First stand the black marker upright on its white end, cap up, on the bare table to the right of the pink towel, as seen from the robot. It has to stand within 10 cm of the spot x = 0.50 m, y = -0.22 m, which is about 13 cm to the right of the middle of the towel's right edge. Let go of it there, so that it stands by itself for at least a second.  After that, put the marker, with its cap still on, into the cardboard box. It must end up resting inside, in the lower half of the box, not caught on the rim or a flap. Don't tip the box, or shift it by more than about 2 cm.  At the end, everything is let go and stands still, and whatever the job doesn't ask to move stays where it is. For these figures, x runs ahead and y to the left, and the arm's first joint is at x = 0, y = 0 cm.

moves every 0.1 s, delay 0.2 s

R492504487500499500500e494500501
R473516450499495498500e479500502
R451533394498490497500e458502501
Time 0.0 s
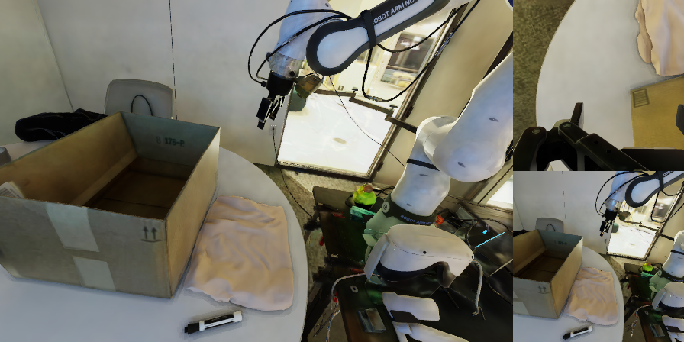C532 R518557417488598518455511411087e630452368

R455530403498492497500e461502501
R451545359495489496500e444506497
R466532402496493497500e456505498
R473546355493489495500e443510491
R482533394494493496500e457509493
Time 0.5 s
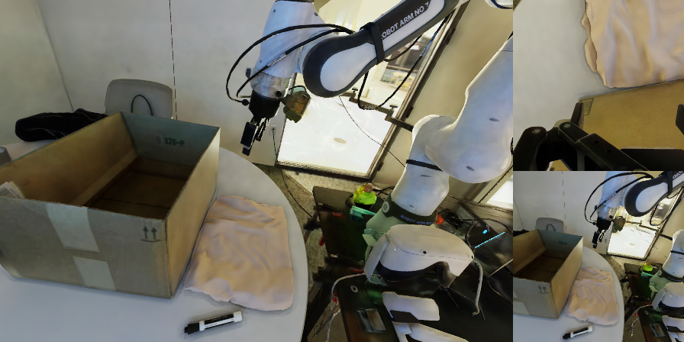C532 R506567383489598515467511406087e621453367

R498545346492490494500e448514484
R501532389494494495500e461511488
R519539357492492494500e456516480
R515527401494495495500e468512485
R528529390493494494500e468515481
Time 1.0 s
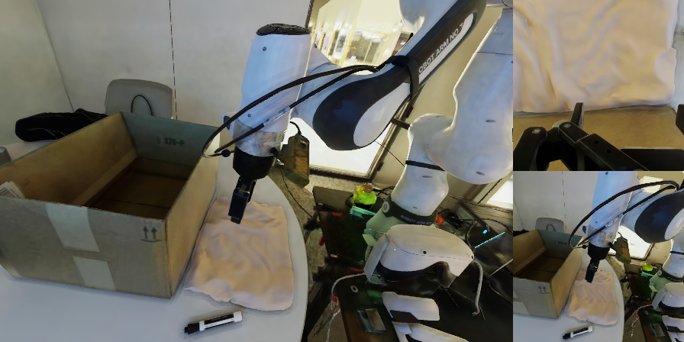C532 R505582335494599508481507402087e606456362

R527523411494496494500e473513484
R518515438495498496500e481510488
R507508466496500497500
R498502487497502499500
R495499496498503499500
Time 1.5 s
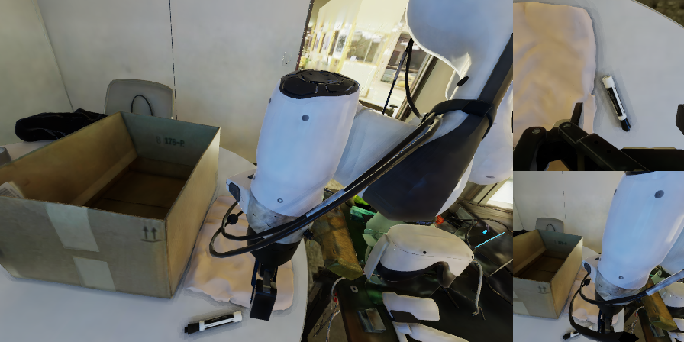C532 R515591301499600502490502401087e597460356

R495498497
R496498498
R497499499
hold
hold
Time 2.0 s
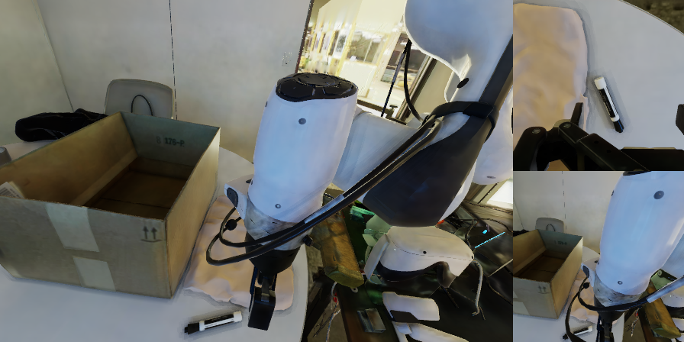C532 R515591299500600500488500401087e596461356

hold
hold
hold
hold
R502510500501494496485
R503520500501489492485
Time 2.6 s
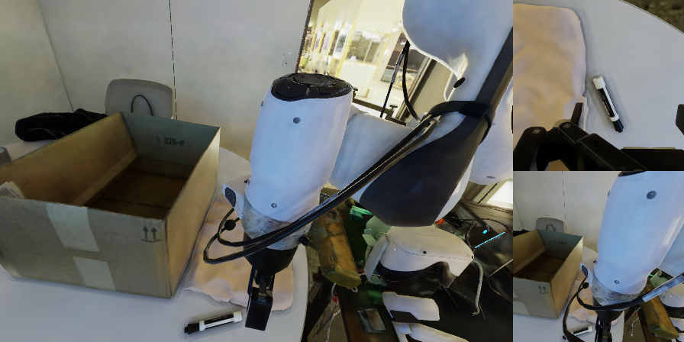C532 R514592298500600500487500401087e595461356

R501532499502483489471
R496541498501479486480
R486546499501478486474
R476547501501478487480
R474539502501481490489
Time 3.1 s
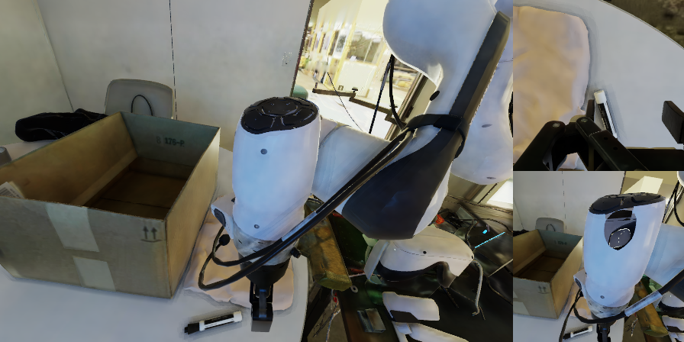C532 R516599299511599502501502400062e587465355

R467536503502483491500
R462533503502484492500
R459531503502485493500
R465526502502488496500
R469524502502489497500
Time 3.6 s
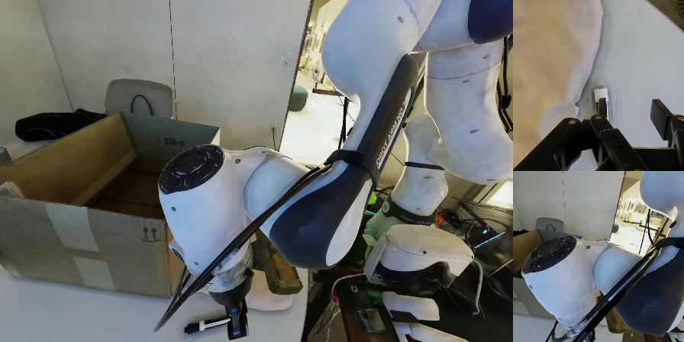C532 R509612300525597506520501402046e571479354

R474521501502490497500
R476518501502490498500
R477516501502491498500
R480514501503491499500
R482512502503492500500
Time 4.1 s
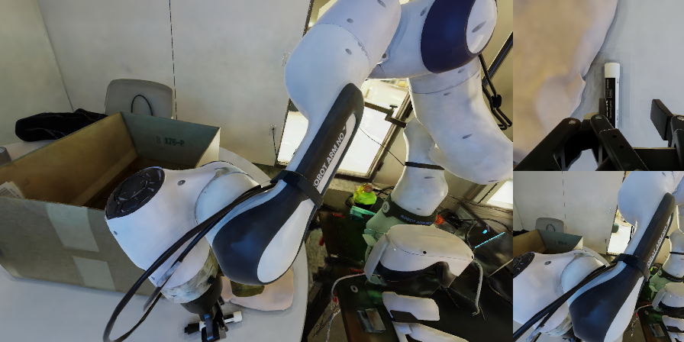C532 R500619300531595507528498404046e562490353

R484511502503492500500
R485510502503493500500
R486509502503493500500
R486509503503493501500
R488507503503494501500
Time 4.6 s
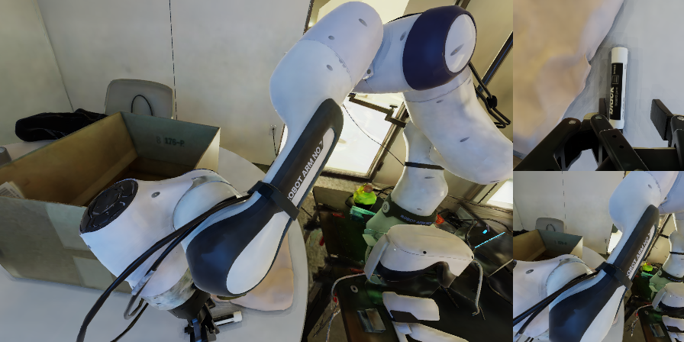C532 R496623300533594509532498405046e559497352

R491506503503494502500
R493504502503495502500
R494503503503495502500
R495502503503495502500
R495502503503495502500
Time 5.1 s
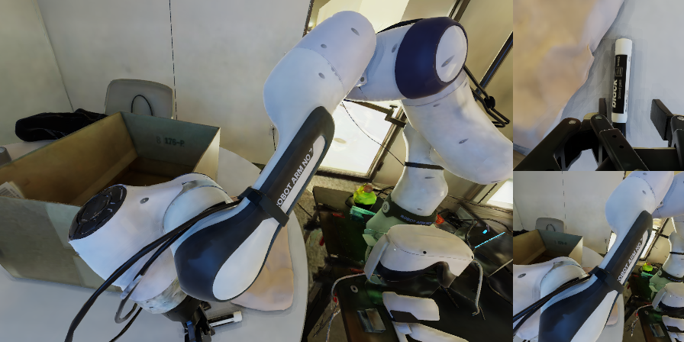C532 R494624300534593509533497406046e557500351

R496502502502496502500
R497502501501498501500
R498501501
hold
hold
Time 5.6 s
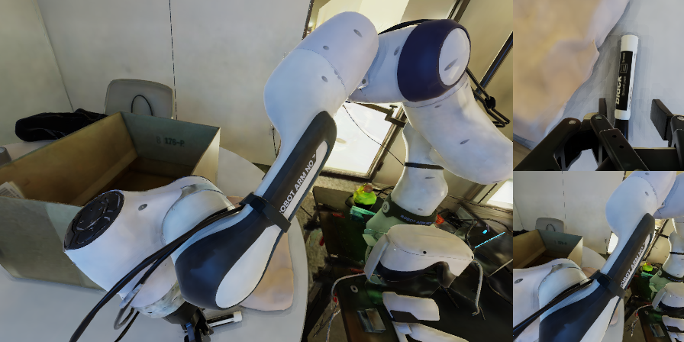C532 R493625301532594513537500407046e557500350

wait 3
R501505500
R502510500
R502513500
R501514500
R499513500
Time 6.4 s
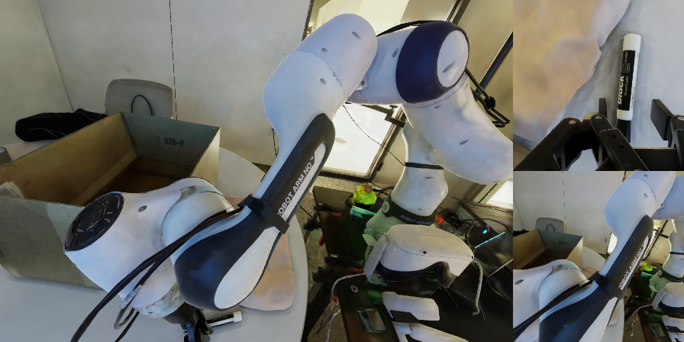C532 R493626301533594513537500407046e557501350

R497512499
R496512498
R496511498
R496508498
R496506497
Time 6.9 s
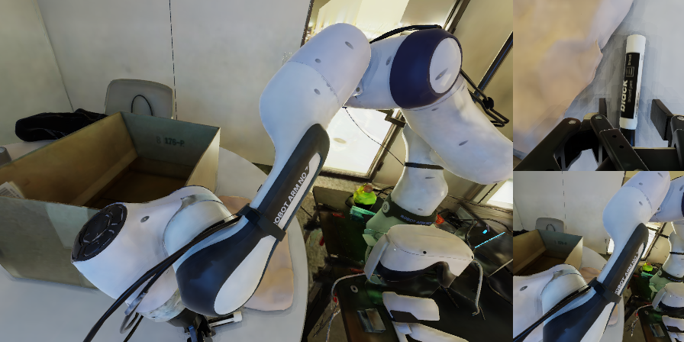C532 R494630302534593514537500407046e556503350

R496503497
R496502497
R496502497
R497502497
R498502498
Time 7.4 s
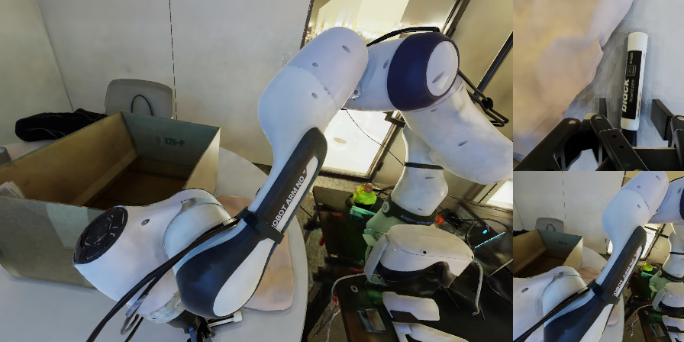C532 R494631302534593513537500407046e556504349

R499502499
hold
hold
hold
hold
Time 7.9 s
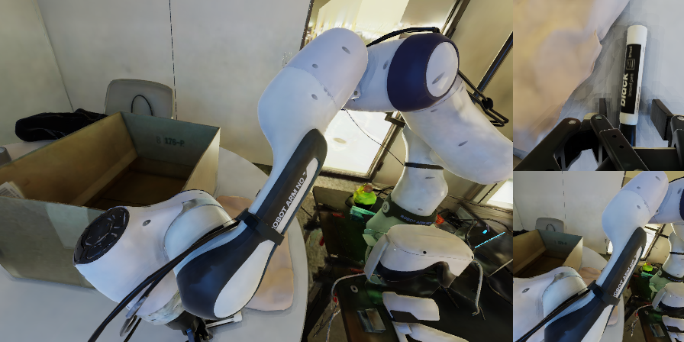C532 R493631301532594512537500407046e556504349

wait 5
R501499500500500500460
R501499500500500500460
R501499500500500500460
R501498500500500500465
R502499500500500500473
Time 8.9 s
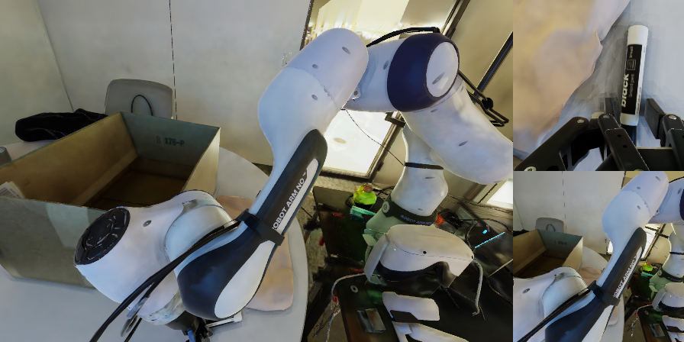C532 R493632301532594513537500407031e556504349

R502499500500500500482
R502499500500500500483
R502499500500500500483
R502499500
R502499500
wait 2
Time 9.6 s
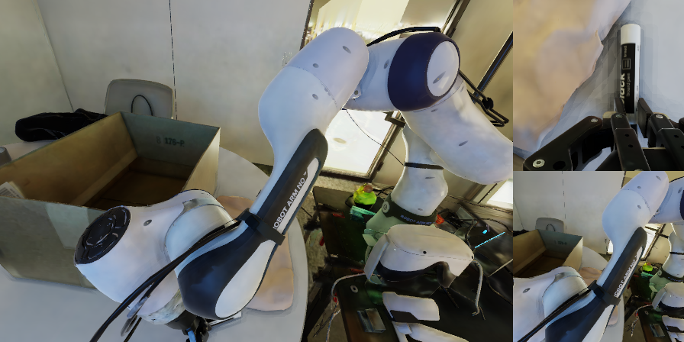C532 R493631301532594513537500407017e556504349

hold
hold
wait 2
R514486495
R529472491500501501490
R545457489500503502490
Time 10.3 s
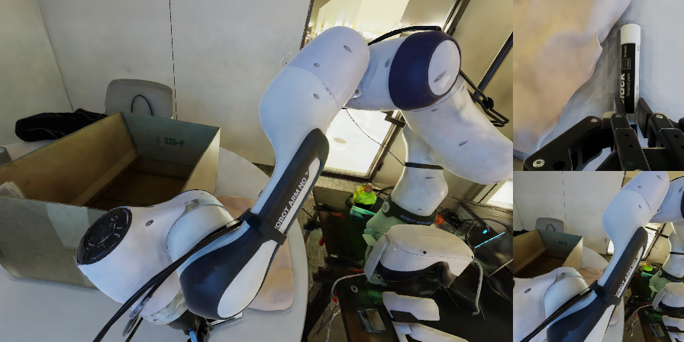C532 R494631302532594513537500407017e557502349

R556445489500505503490
R555444506500511507490
R550448523500516511490
R538461541500520514490
R528471551501522515490
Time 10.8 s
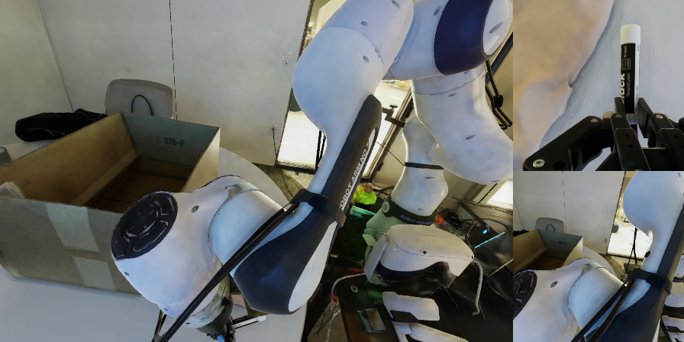C532 R506619298527595513532504405017e565487351

R519480554501523516490
R512486554501523517490
R507489537501516512490
R504490536502516512490
R500490537502517514490
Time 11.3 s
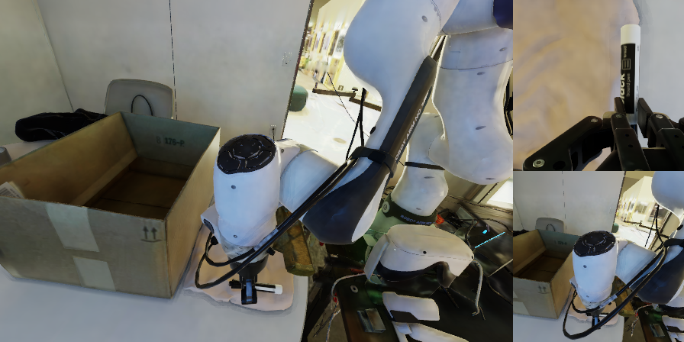C532 R514611315511599510505510401017e581469357

R498492529502512511490
R498491534502513512490
R497490537503516514490
R496491528502512512490
R497491532503514512490
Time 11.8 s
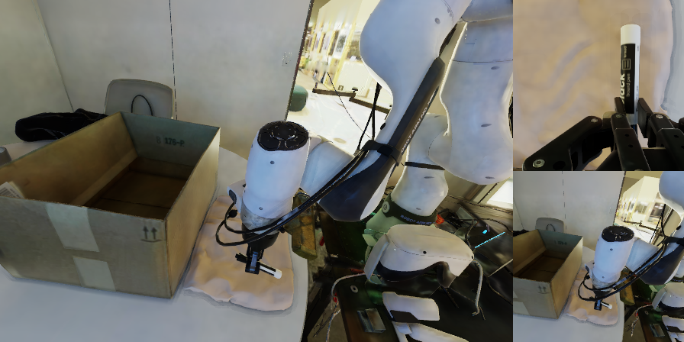C532 R514610328499599511484511402017e589463359

R497490534503515514490
R496491526502512511490
R497491530503513512490
R495490534504515513490
R494491527504512511490
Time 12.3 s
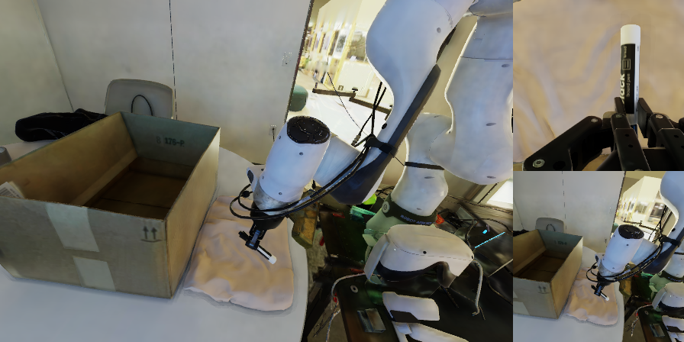C532 R514609341486598516464510407017e594461362

R494491531504514511490
R493490535505515512490
R493491529505512510490
R493491533506514511490
R492490537508516511490
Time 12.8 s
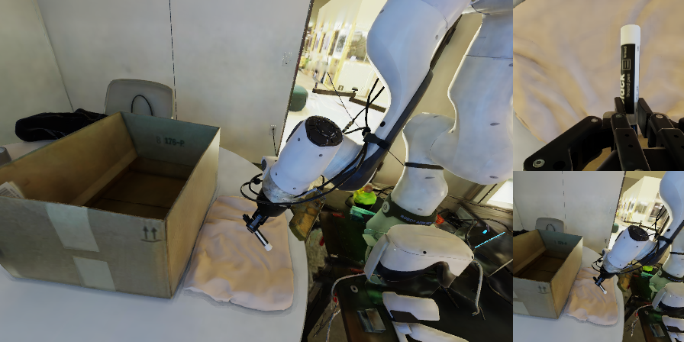C532 R514608354477594524446508416017e597459363

R492491532507513510490
R491490538510514509490
R491489542511515510490
R490489536511513508490
R489489539512514509490
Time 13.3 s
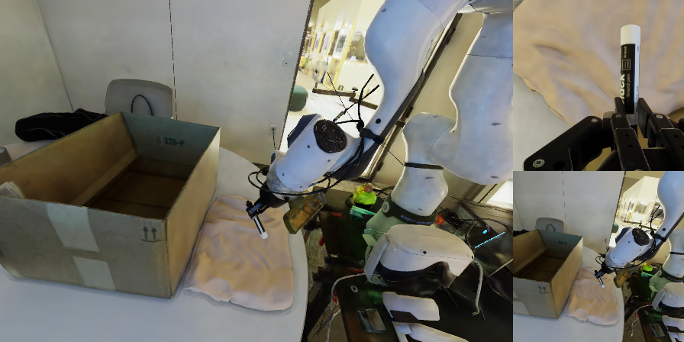C532 R515607366473590535430506428017e598458365

R488488543513515509490
R487489536512512507490
R486489540513513507490
R485489543515515507490
R485491536513512506490
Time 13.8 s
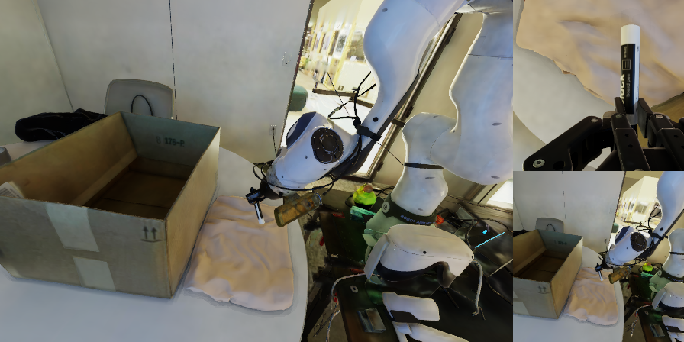C532 R516605380474583550417508444017e598458365

R484494538514513505490
R484495542515515505490
R483497536513512504490
R483498538514513504490
R484497542515515504490
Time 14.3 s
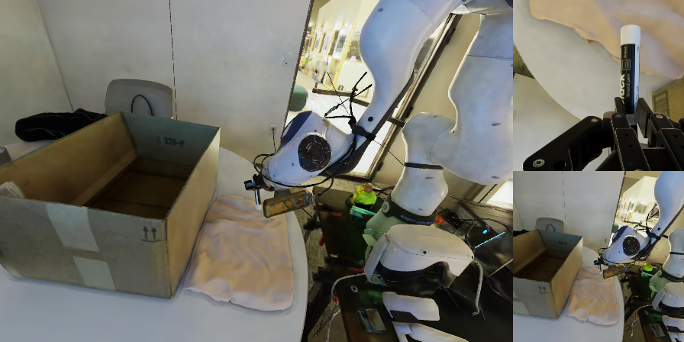C532 R516602394480573566408508462017e596459365

R484498535513513503490
R484498538514514503490
R486498541515516503490
R487499534513514502490
R488501536513516502490
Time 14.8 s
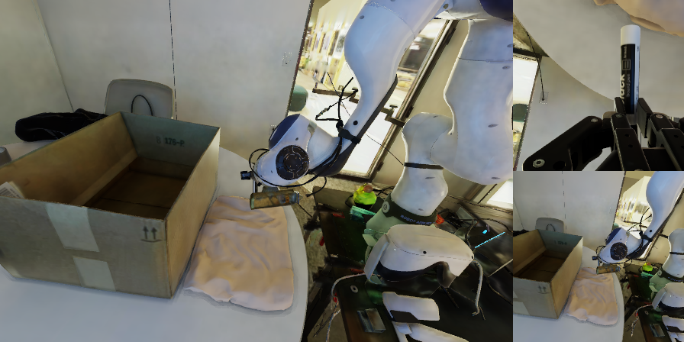C532 R515600408488561578402507480016e590463364

R488501539514518503490
R489501533512515502490
R489508535512515502490
R491515536512516501490
R492517536512515501490
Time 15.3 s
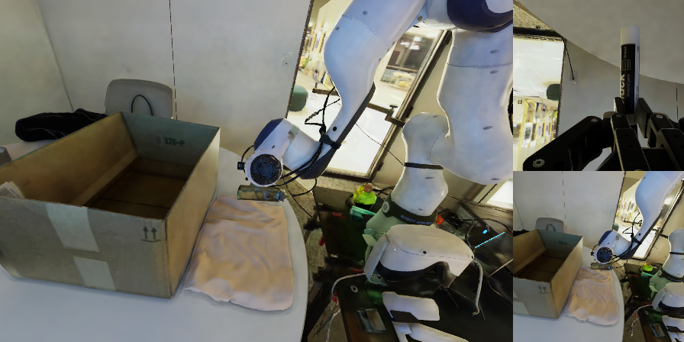C532 R514599422501549587400503499016e581468364

R491524531510513500490
R491527524508510499490
R492527518506508498490
R493524514504507498490
R493520511503506498490
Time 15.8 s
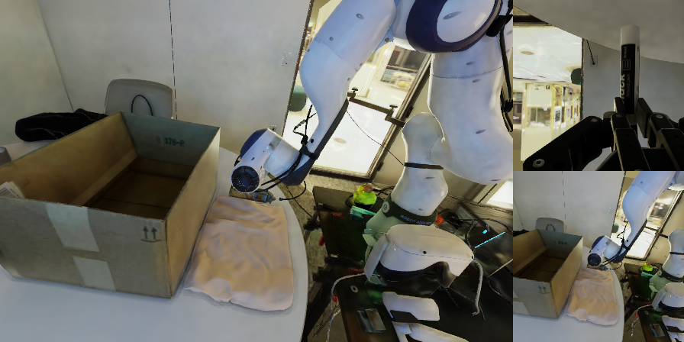C532 R515604433512540591401500513016e571477363

R493516510503505498490e481524493
R494514509503505498490e483522492
R494513507503504499490
R492514504502503499490
R492515503501503499490
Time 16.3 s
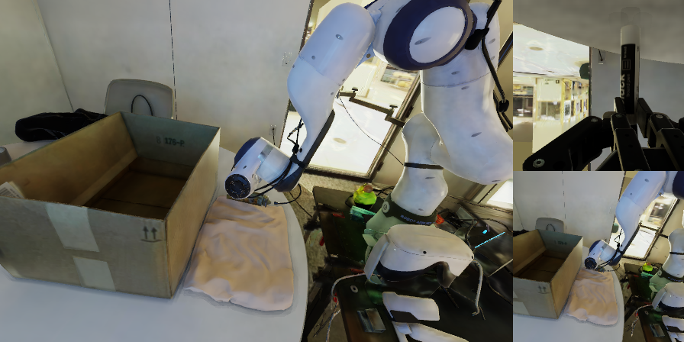C532 R515609437516536592402499518016e566483363

R492513503501503498490
R492510502
R493508501e491514493
R493507499e493512493
R493506499
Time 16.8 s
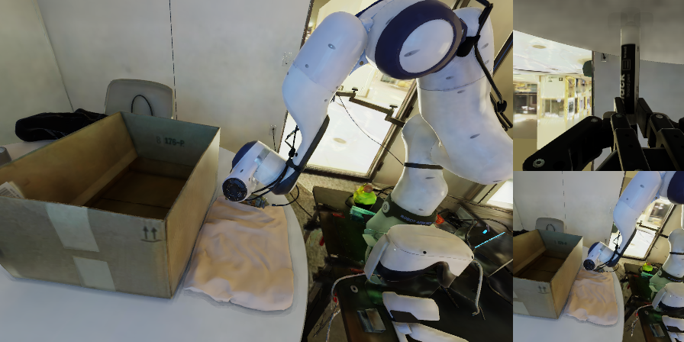C532 R515612439518535592402499520016e563486362

R493507498
R493506499
R495504500
R498502501
hold
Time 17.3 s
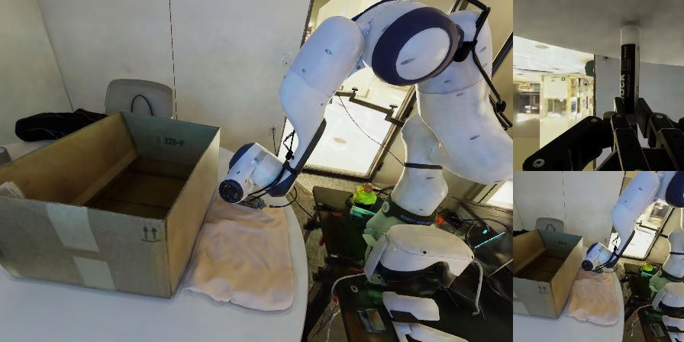C532 R513613438519535592402499521016e562488360

hold
hold
hold
hold
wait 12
R500499499500500501540
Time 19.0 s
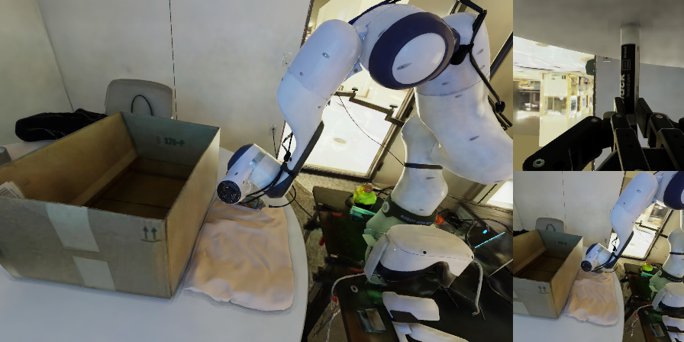C532 R513614439520534592402501521016e561490360

R499499499500500501540
R499499499500500501540
R498499499500500501540
R498499499500500501540
R499500499500500501540
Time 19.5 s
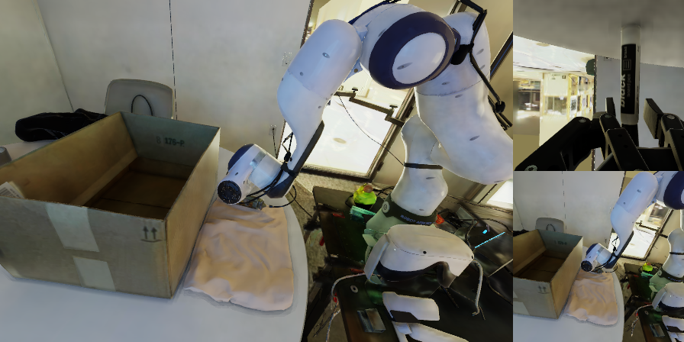C532 R513613439520534592402501521037e561489360

R499500499500500501537
R500501499500500501529
R500501499500500500520
R500501500500500500512
hold
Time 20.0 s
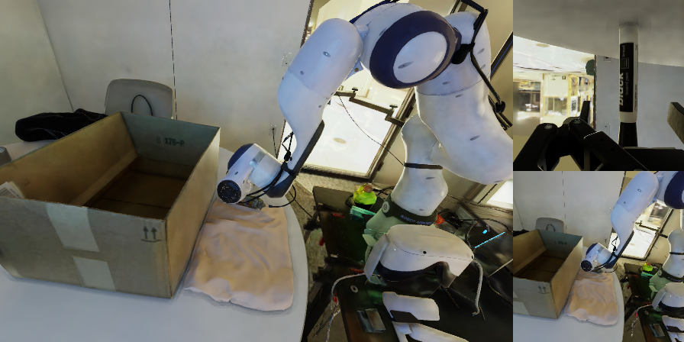C532 R513613439520534592402500521079e562489360

hold
hold
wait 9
R500500501500500500460
R500500501500500500460
R500500501500500500460
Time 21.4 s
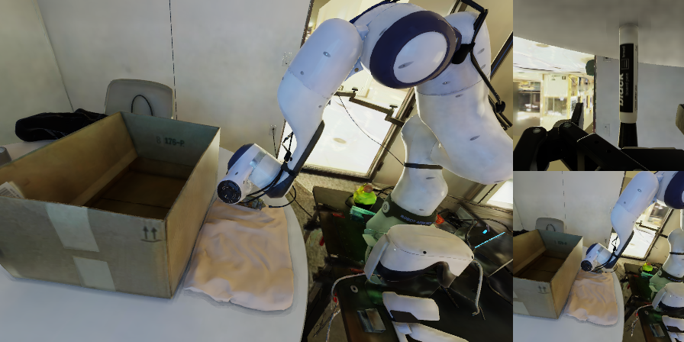C532 R513613438520534592402500521086e562489360

R500500501500500500460
R500500501500500500460
R500500501500500500460
R500500501500500500460
R500500501500500500460
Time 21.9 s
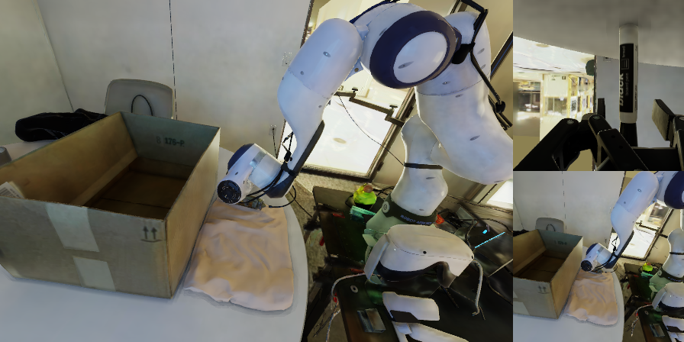C532 R513613439520534592402500521044e562489360

R500500500500500500469
R500500500500500500478
R500500500500499500483
R500500500500499500483
R500500500500499500483
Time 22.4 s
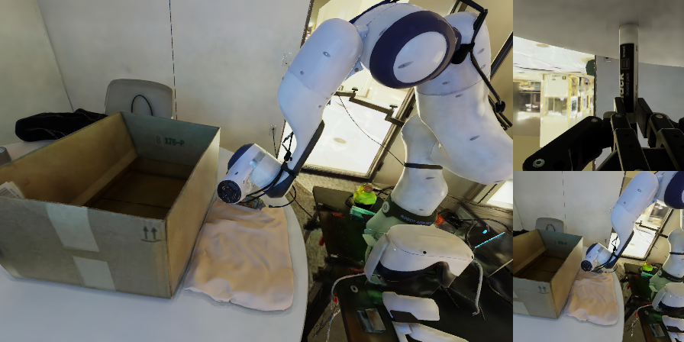C532 R513613439520534592402500521016e562488360

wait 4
R499480500499499500490
R499460499497500500490
R498438496490500500490
R498422494484499500490
R501414491477500500490
R505415488472500500490
R506418486469500500490
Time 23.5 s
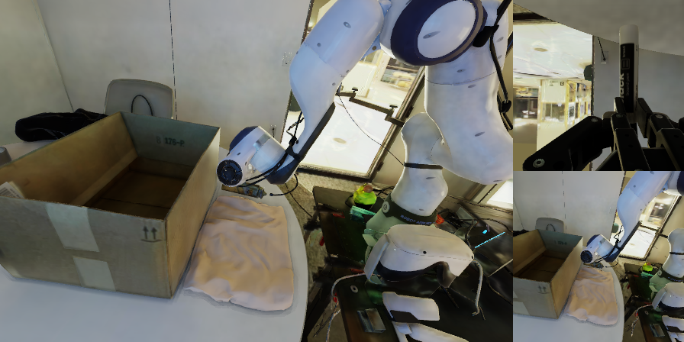C532 R511599438519540590402501520016e571478363

R506422484468499500490
R501427481468499500490
R495432478468498500490
R484438474469498500490
R474441471470498499490
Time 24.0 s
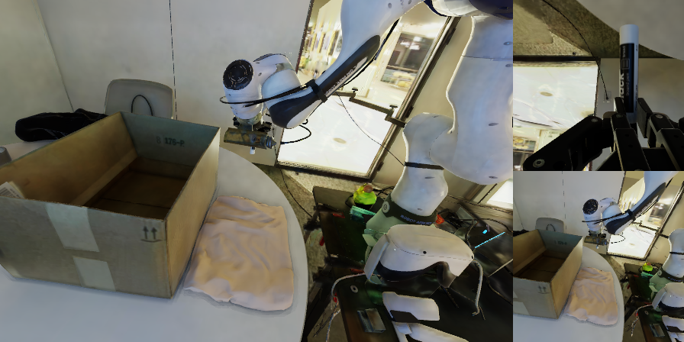C532 R511569435519568570402507520016e596459370

R465453470474499498490
R459464469477499498490
R456474470479499498490
R464486478485499497490
R461492479487499497490
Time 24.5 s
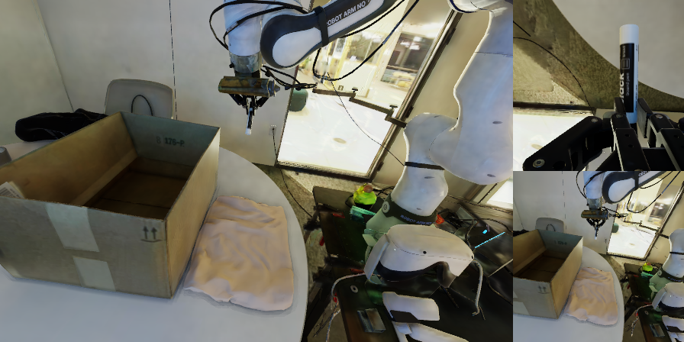C532 R503549426516588545402510516016e605456372

R457496478487499497490
R451496474486499497490
R458497479488499497490
R455498478489499497490
R453500476488499498490
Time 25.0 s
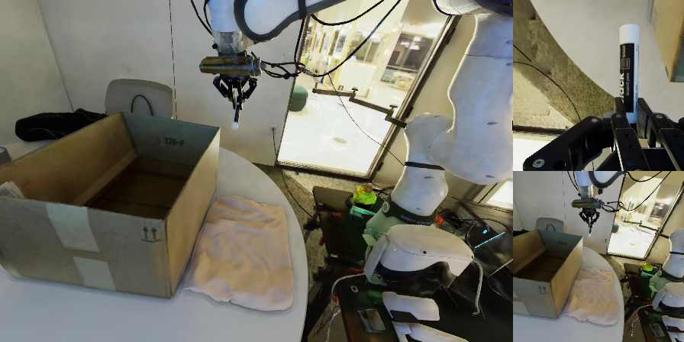C532 R492545419516594531402512513016e597459372

R448500472487499498490
R456501477489499498490
R455504477489498498490
R453507475488498498490
R448508471487498498490
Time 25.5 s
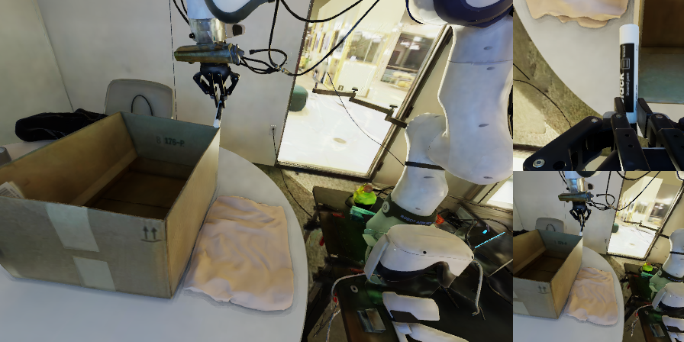C532 R480544412516596521402514512016e585466372

R456507476489498498490
R457515477490498499490
R457522476489498499490
R455527473488498499490
R463522478490498499490
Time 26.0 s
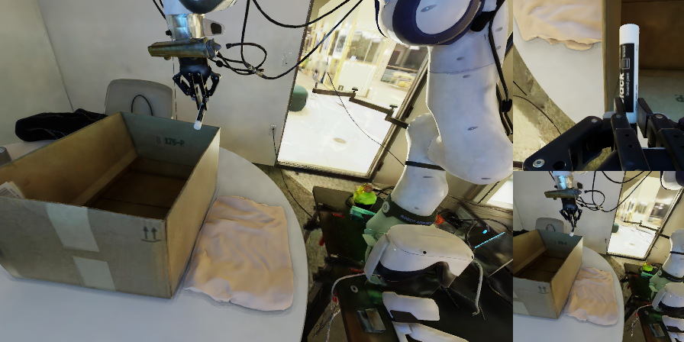C532 R467546406517598512402516511016e573475373

R467529481491498499490
R471536482492498500490
R473542481492497500490
R478534483493497500490
R481538485494498501490
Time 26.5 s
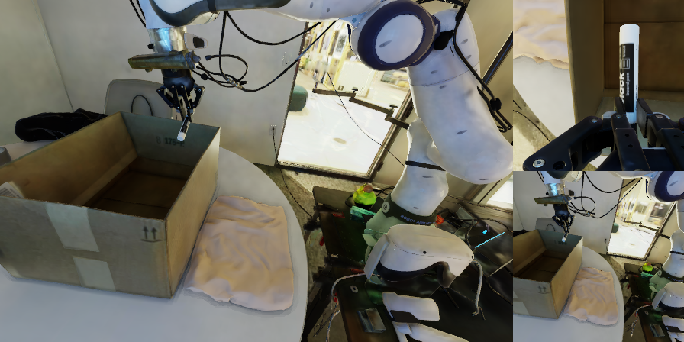C532 R458556401518598505402517510016e563486375

R483541487494498501490
R485547488494498502490
R488539489495498501490
R491542489495498501490
R493544488495498501490
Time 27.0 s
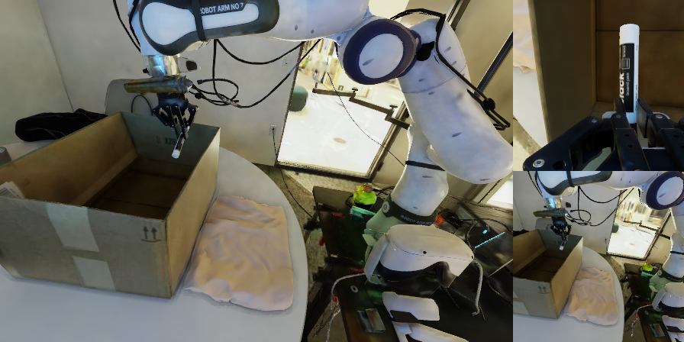C532 R454570400519598503402518509016e559493376

R494549488495499501490
R496540489495499501490
R496542489495499501490
R495543489495499501490
R495548488495499501490
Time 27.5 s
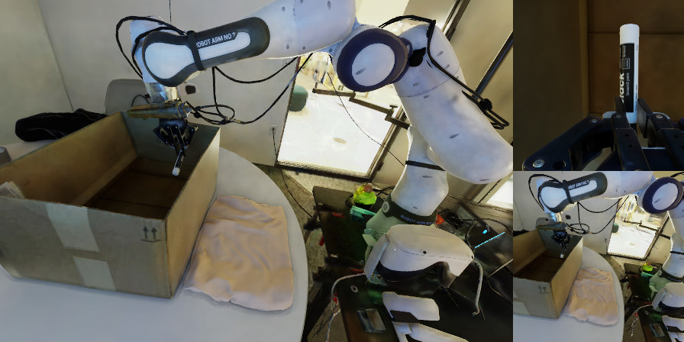C532 R454585400519598503402518509016e557497376

R495540488495499501490
R495543489496499501490
R495544489496499501490
R495547489496499501490
R495540490496499501490
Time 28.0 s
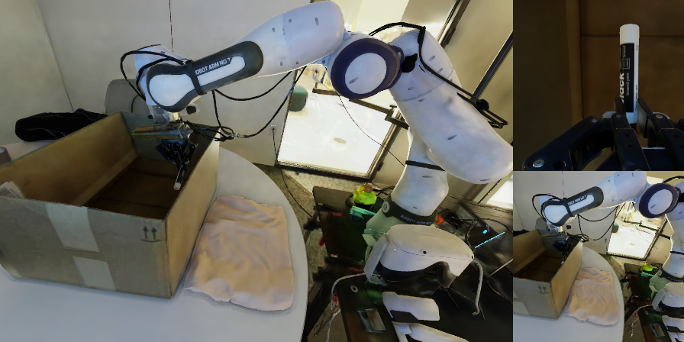C532 R454599399519598503402518508016e555501376

R495537490496500501490
R495532491496500501490
R495529491496500501490
R494526490496500501490
R494523490496500501490
